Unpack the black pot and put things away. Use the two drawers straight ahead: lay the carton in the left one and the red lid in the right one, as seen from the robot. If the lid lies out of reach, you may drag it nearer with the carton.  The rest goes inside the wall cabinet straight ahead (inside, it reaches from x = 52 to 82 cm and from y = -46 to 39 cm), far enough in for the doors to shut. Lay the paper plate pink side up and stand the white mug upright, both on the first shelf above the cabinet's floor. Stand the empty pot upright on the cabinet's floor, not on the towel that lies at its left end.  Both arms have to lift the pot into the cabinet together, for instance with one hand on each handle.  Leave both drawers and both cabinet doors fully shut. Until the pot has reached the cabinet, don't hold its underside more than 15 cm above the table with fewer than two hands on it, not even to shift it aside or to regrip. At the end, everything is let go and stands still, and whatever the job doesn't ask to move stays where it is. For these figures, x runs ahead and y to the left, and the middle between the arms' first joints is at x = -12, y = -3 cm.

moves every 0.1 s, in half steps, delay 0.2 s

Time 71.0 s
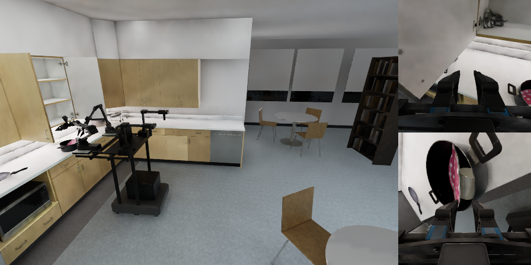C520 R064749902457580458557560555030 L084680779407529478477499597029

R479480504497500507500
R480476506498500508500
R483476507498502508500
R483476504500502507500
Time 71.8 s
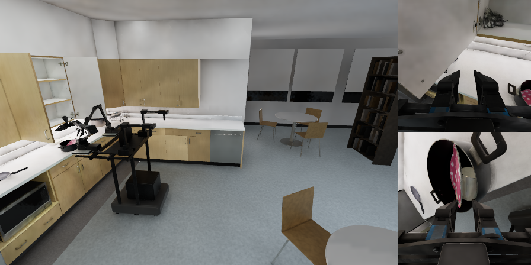C520 R062749901457578455557562554030 L084680779407529478477499597029

R496488501
R498496501
hold
hold
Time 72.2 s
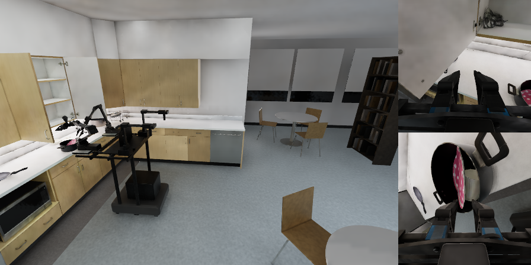C520 R061747902455577455556563553030 L084680779407529478477499597029

hold
R491518489496500505500
R485534481492500510500
R491538482492502505500
R492542481493504500500
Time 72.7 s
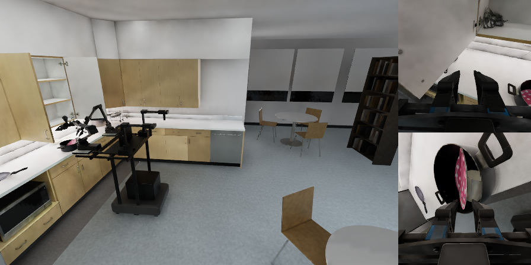C520 R060747901453575454553566553030 L084680779407529478477499597029

R495542477493502497500
R494542476
R496532479
R498530479
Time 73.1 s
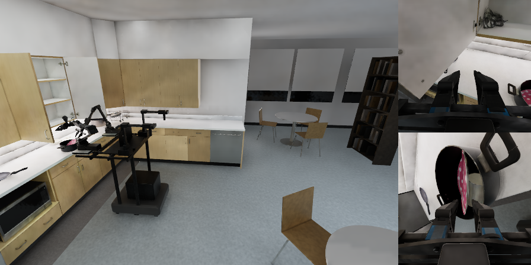C520 R057752899449572453552570550030 L084680779407529478477499597029

R498526482
R499528484
R499526484
R499528484
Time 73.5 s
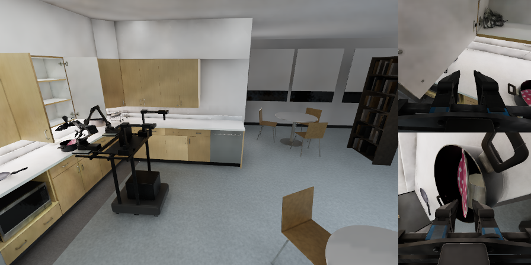C520 R055754897449571452552570549030 L084680779407529478477499597029

R499526484
R503522486
R505518489
R507516493
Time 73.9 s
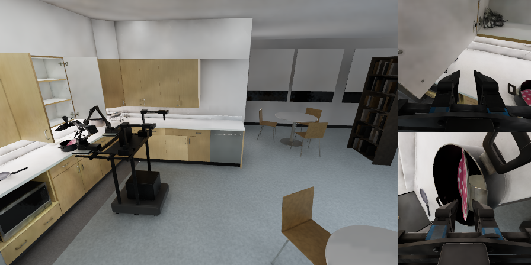C520 R053756896449571452552570549030 L084680779407529478477499597029

R509516492
R506512494
R504506495
hold
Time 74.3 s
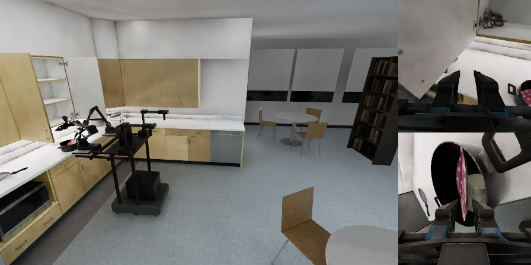C520 R054758895450572452553570549030 L084680779407529478477499597029

hold
hold
R500500500499500503470 L499500498500500500540
R500500500499500503470 L499500498500500500540
R502500499498500501483 L502500499500498500534
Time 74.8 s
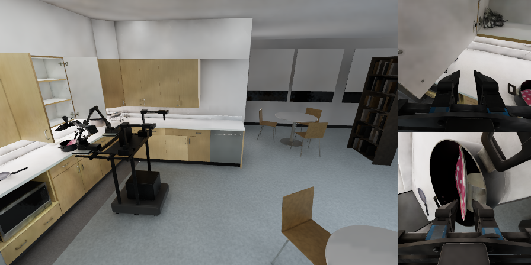C520 R054758895450572452552570549024 L084680779407529478477499597036

R506504501 L501500497499498498514
R506502501 L499500498499500498505
R506502501
R504504499
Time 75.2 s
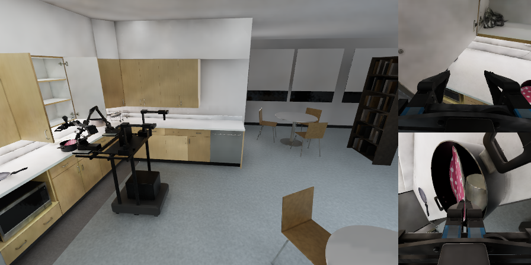C520 R053758895449571452551570549002 L084680779407529478477499597075

hold
hold
hold
hold
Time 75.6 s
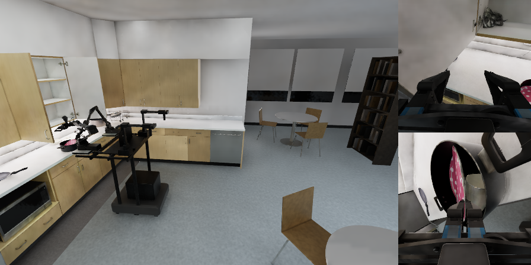C520 R054758895449571451552570549002 L084681779407530478477500597075

hold
R508474504
R514448510
R513420516498502504499 L493512522500508493500
R509404518498502508499 L485526543498516487500
R505426516498502508500 L487526542498516487500
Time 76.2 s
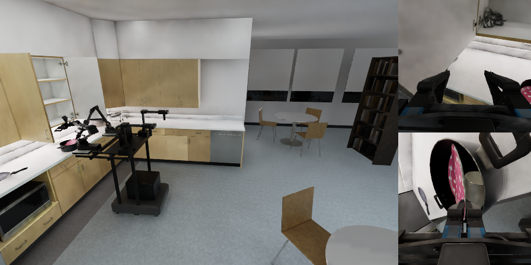C520 R056755896451572451553569548002 L084681779407530478477500597075

R504424517494504513500 L486524545500516488500
R505418518488508518500 L486524545501516487500
R503404519485510522500 L485528550500520486500
R504404524487512520500 L484528549500520486500
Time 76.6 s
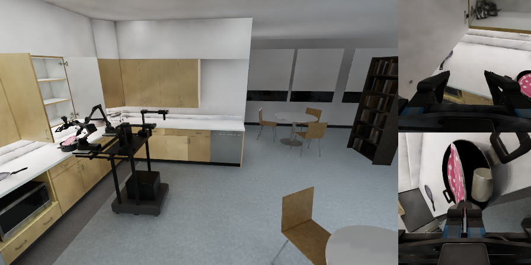C520 R058743897448568449550573546002 L081685785409538485485502599075

R504404528490514518500 L486526548500518486500
R507406529489516517500 L485526546500518486500
R504432524493514512500 L492516532501512490500
R510442534502520503500 L488522539502514489500
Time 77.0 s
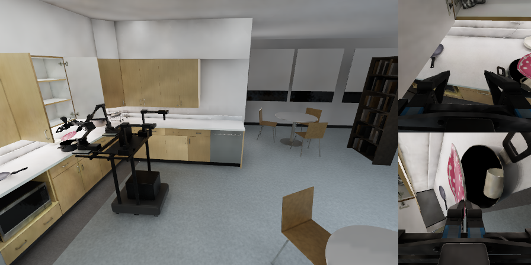C520 R060729899438558447545581538002 L079690793411546495497505600075

R516440547512528497500 L484528551502518484500
R512450540514522500500 L487524542501516487500
R511460543521524503500 L485524543501516487500
R515468545523530502500 L484530551501520483500
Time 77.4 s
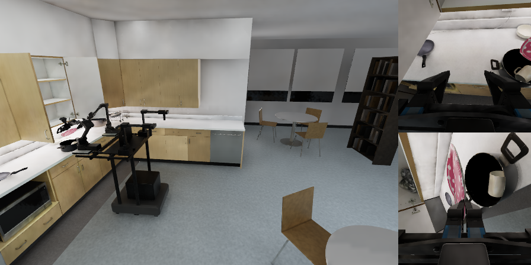C520 R062719904432558456549581532002 L076695800416554503507506600075

R518464553523538509500 L480536564501524480500
R516462554523538516500 L479536566503524479500
R516460557519538521500 L478536569505524478500
R517460556516538525500 L478536569505522478500
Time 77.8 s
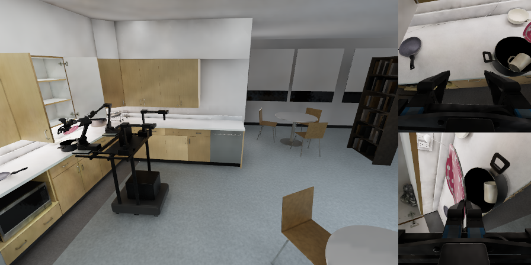C520 R066714911425561475554578531001 L073702809424563512521507598075

R517452556511538528500 L477534568503522479500
R519446554508538531500 L477532568503522479500
R520438552501532535500 L477532568503522479500
R519430550498528537500 L478532569505520478500
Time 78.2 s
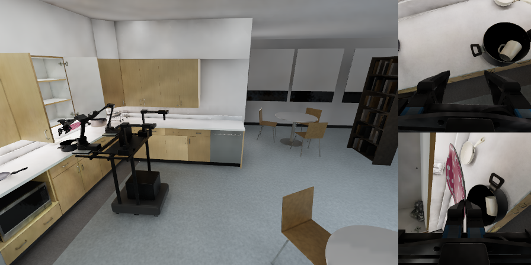C520 R069707919414551497549583526001 L069710821437574521537504593075

R514420546496522538500 L480530564505520478500
R510416541494518535500 L483528561504518481500
R506432532494512528500 L487516547506512487500
R502430532494510523500 L490514543504512488500
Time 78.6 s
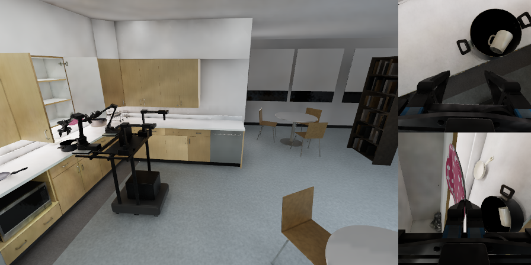C520 R072696926406533509534593516001 L065718831452583528550499586075

R499424534494508523500 L491514544504514488500
R497412535490508525500 L489518548504516488500
R493428526496506519500 L494504535506510494500
R493424522497502514500 L495502537506510494500
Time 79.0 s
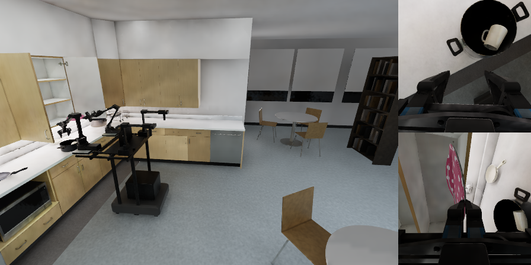C520 R074686930403521512522597508001 L062725838463587532557495582075

R492412520494500513500 L493506543504512492500
R490398525492500517500 L492516550504514488500
R492422520495502515500 L495504537503510493500
R491422515499500510500 L498502540504512492500
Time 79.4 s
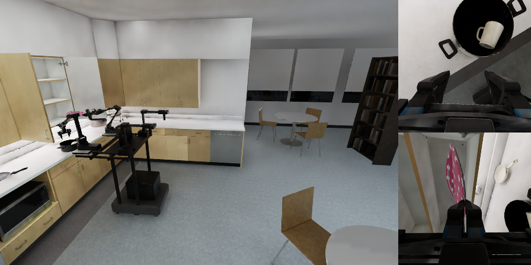C520 R074675932402515511516599503001 L060730843472590534562491578075

R490410511500496507500 L495506547504516492500
R490396514500496507500 L495512554505518489500
R491418515500500507500 L497500543506512494500
R492420513502500506500 L498500544506512494500
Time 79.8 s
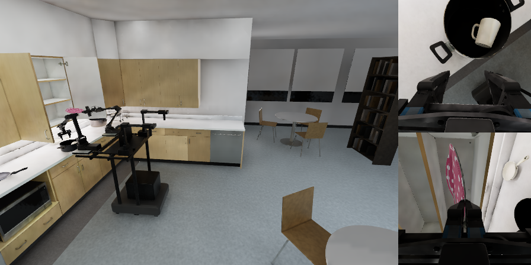C520 R073663933401513507513599501001 L058735848481592535567486573075

R492410513502498506500 L493504548504514492500
R491398515503498505500 L493512555503516491500
R490424514 L500500543503512493500
R488424515501502502500 L498498544506512494500
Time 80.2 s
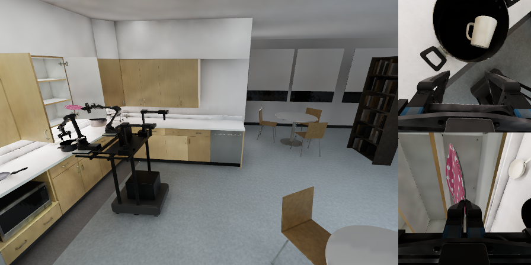C520 R073651934401511504511599500001 L056741854490593536571481567075

R487416513502502499500 L494500549504516492500
R485402517503504498500 L490508554505516489500
R487426516 L495494544506512494500
R479428516503508501500 L496492545506512494500
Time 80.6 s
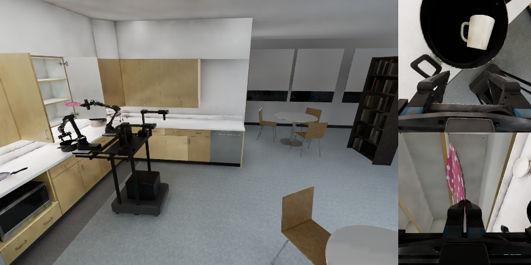C520 R072639934401513503513599500001 L054747859500593536575476562075

R468422516500510500500 L492496550504514492500
R463412517503510501500 L493502555503518491500
R469430511504506502500 L496490545504514495500
R469440511505504504500 L499484542505512497500
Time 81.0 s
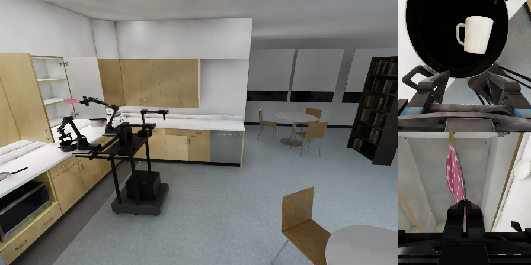C520 R069629936402516506516599498001 L052753864510593535577471557075

R468448509 L496480538506510498500
R469450508 L496480538506510498500
R473456506 L498476537506508498500
R477460505 L499472534506508498500
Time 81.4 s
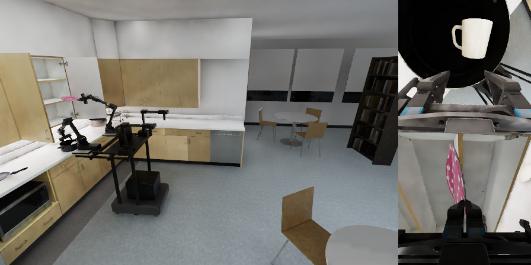C520 R064621937402517508517599500001 L051758868517593534578467552075

R480464506 L501468531507506500500
R480468506 L500466529506506501500
R482468505 L500466529507506503500
R483468507 L503466529507506503500
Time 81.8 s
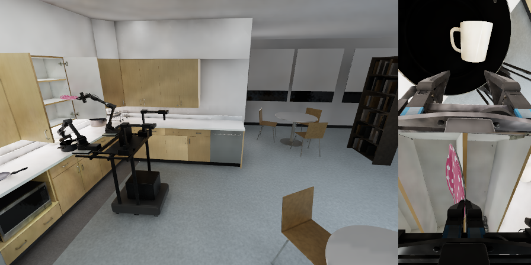C520 R061617938402517508517599500001 L050760870521592533579464550075

R484468505 L501466531507506503500
R486474504 L500462526507504503500
R491478504 L501458523507504503500
R494480506499502506500 L503458522505502504500
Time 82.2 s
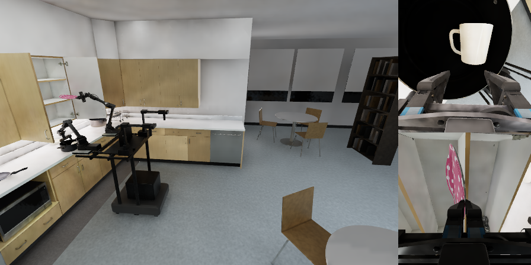C520 R059615938402517508517598500001 L050762872523592533579463548075

R494482506 L503456522506502506500
R493482504 L502458521506500506500
R496484505 L502458521508500504500
R498490504 L502460518506502506500
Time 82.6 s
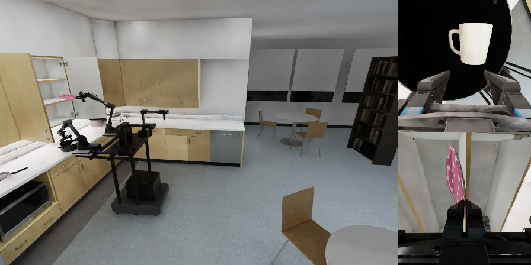C520 R059614938402517508517599499001 L050762872524592532580463548075

R499496503 L500466512
L499480506
L500492500
hold
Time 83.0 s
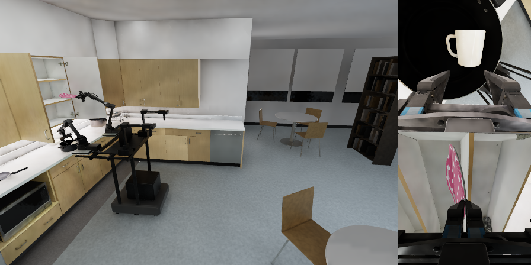C520 R058612938402515509515599499001 L050757875522591534581464546075

hold
hold
hold
R470502505 L503512505503500498500
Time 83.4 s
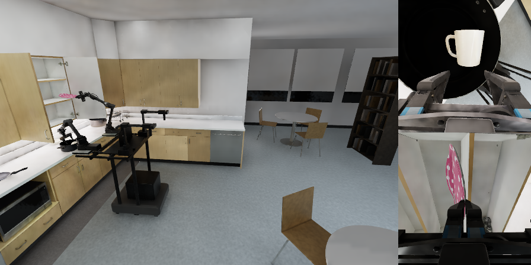C520 R058612938402515509515599499001 L050757875521591534581464546075

R441504508501500502500 L508528509504498495500
R425504509 L512540511503500493500
R420504509502500503500 L517552511502500492500
R420502509 L519558514502500492500
R423502510501500504500 L520554516503502493500
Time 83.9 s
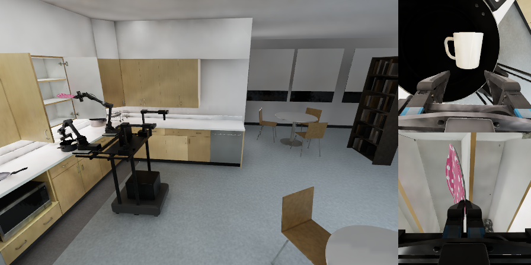C520 R048613940401514509514599499001 L051758876522590537580461546075

R423502510 L519552514503502493500
R422500508502500506500 L518550512
R423500507 L515546509
R425498506 L515540509
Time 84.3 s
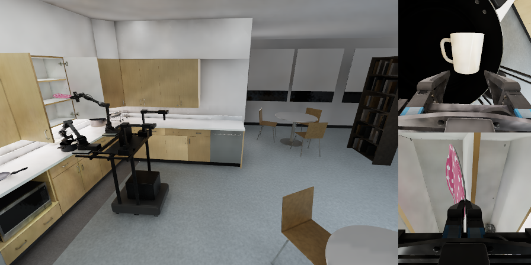C520 R034615942401513510513599499001 L053764879524589539579458545075

R425496506501500504500 L514538510
R427496505 L514536510
R428500504501500504500 L511538510
R436498504 L511536510
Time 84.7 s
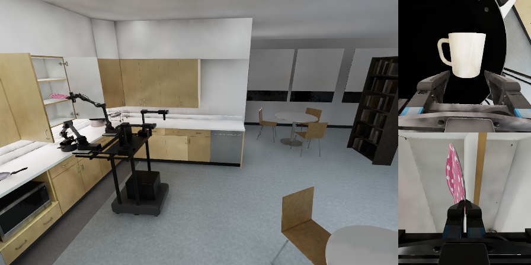C520 R019616945401511510511599500001 L054768880525588539578458546075

R445498500 L508532509
R467492498 L507526507
R481492496 L505524508
R483496497 L505524508
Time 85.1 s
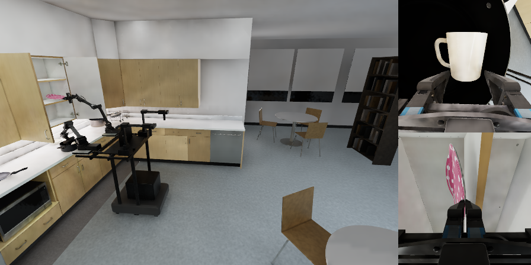C520 R006618946401510511510599500001 L055771881525588539578457546075

R486498497 L504526507
R492494496 L504522507
R497492495 L504522507
R497490495 L504522507
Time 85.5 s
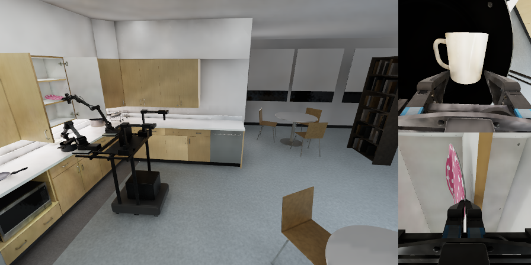C520 R002621947401510511510599500001 L056773882525588539578457546075

R497490495 L504522507
R497494495 L507522507
R497498495500498500500 L509522506
R497500495 L509522506
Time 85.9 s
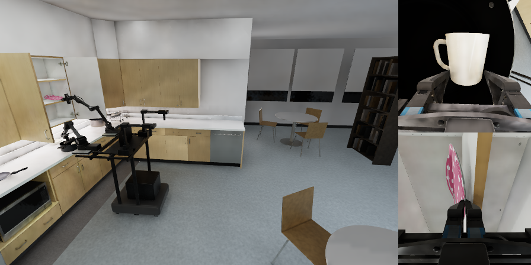C520 R000622947401509511509600500001 L056774882525588539578457546075

R501498494 L509522506
R504498495 L508522504
R505498497 L508522504
R505498497 L509520506
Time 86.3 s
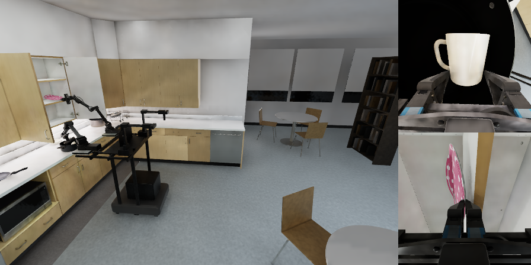C520 R000621947401508510508600500001 L055774882525588540578458546075

R505498497 L508520504
R506496494 L507514503
R504498495 L504506502
R505498497 L504504502
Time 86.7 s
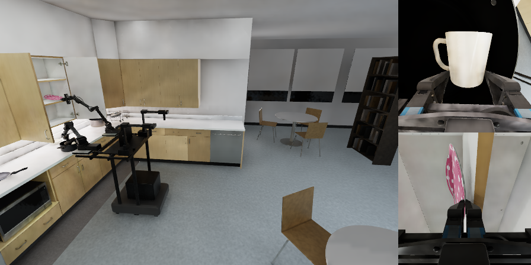C520 R000621947401508510508600500001 L056776883526588539578457545075

R505498497 L503504501
R505498497 L504506502
R505498497 L504506499
R503498498 L503504501
R503494498 L504504499
L504504499
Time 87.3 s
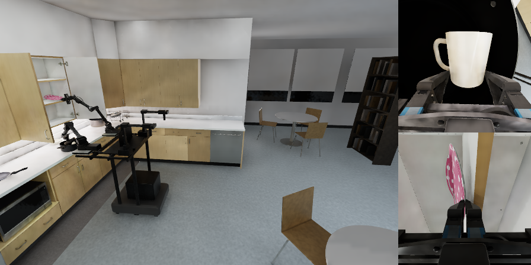C520 R000621947401509510509600500001 L056776883525588539578457545076

L504504499
R502496499 L504504499
R502496499 L504504499
R502496499500500500517 L504504499499500498460
R502496499500500500517 L504504499499500498460
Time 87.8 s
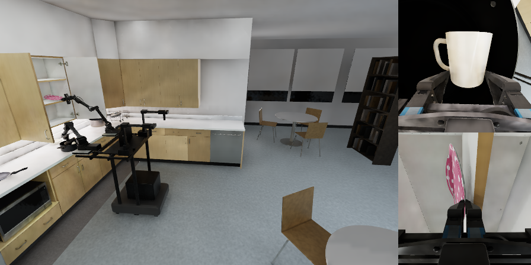C520 R000622947401509510509600500001 L056776883525588539578457545076

R501498497500500500513 L503506498499500498460
R494510499 L503506498499500498460
R494510499 L502506496499500498460
R494510499 L502506496
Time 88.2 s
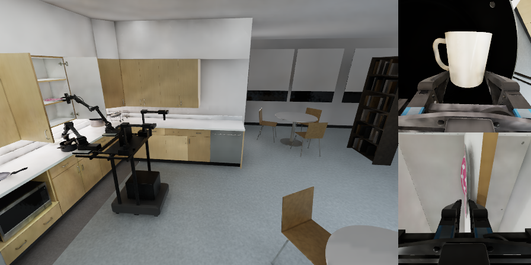C520 R000620947401508510508600500015 L056776884525588539578457545074

R494510499 L503506498
R496510501 L503506498
R496510501 L504506495
R511510498 L497476492
R528510496 L495448489
R527506497 L493448490
R534504497 L485422491502496503490
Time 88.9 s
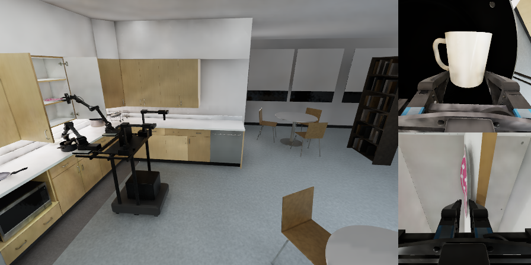C520 R001620946401509510509600500016 L056775883526588539578457545074

R543504496 L477398494505494508490
R550502496 L475384495507492510490
R559498495501502502500 L476382492507490510490
R568490494501504504500 L479382490505490511490
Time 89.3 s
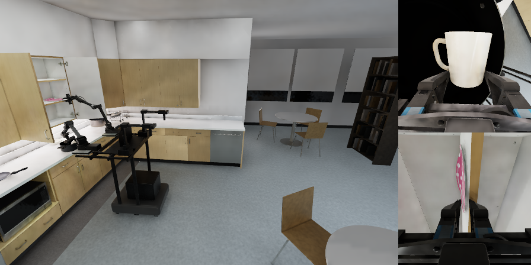C520 R007623945401512510512599499016 L057768882527589538578457545074

R570492494501504504500 L480382487505490511490
R552490495499502506500 L483406489505492508490
R543506496 L482410480505490511490
R540524495499502503500 L480404470506488513490
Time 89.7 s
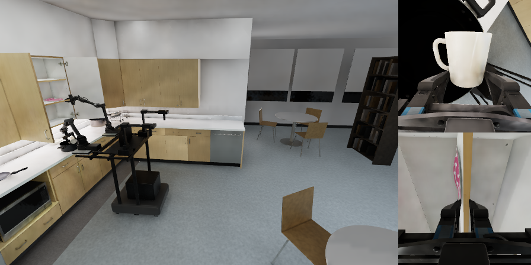C520 R017624944401512511512599500017 L056753882522589540579460547074

R543534496 L477388465508486516490
R529522497 L475410469507486514490
R525526498498502501500 L473416458508484516490
R528536499 L474416450507482517490
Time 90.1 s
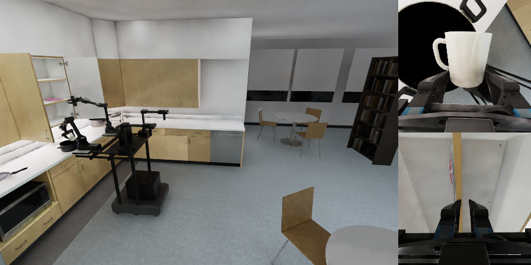C520 R024630942401513511513599500017 L055742880515589542579463549074

R530548495500500500500 L472406439509480521490
R519532497 L474422453508484516490
R519532497 L474426450508482519490
R524538496501500502500 L479426442508482519490
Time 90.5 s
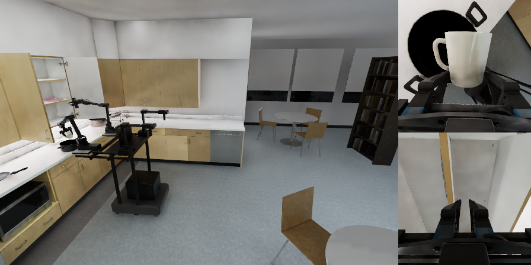C520 R028638941402514511514599499017 L053732874505589545579468553074

R527548494 L476414434510480522490
R518532498 L477430446507484517490
R517534496501498502500 L475434444507484517490
R518542495 L480432441508482519490
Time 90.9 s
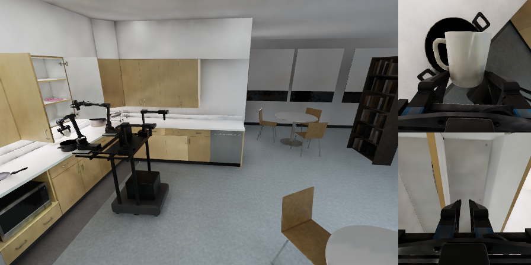C520 R033645940402515511515599500017 L051722867493587548577474558074

R523552495 L476418434510480522490
R515536497 L477434443507482517490
R514536496500498500500 L475434444507484517490
R517546496 L479432442508482519490
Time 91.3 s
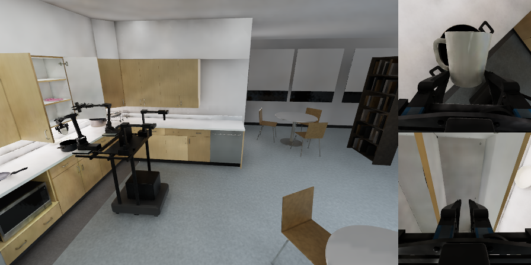C520 R036654939402516510516599500017 L049713859481585550575479563074

R521554496 L476420434509478521490
R512538497 L477436446507482517490
R512540500501498502500 L477438446507482517490
R513548498500496500500 L475434444508482519490
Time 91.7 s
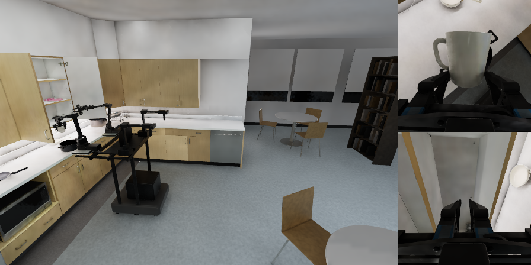C520 R040662938402517509517599501017 L046704852470581551572484568073

R518558498 L473422437509478521490
R512540500 L477438446508482516490
R511540502 L476440449507482517490
R512548504500500500500 L475434447507480517490
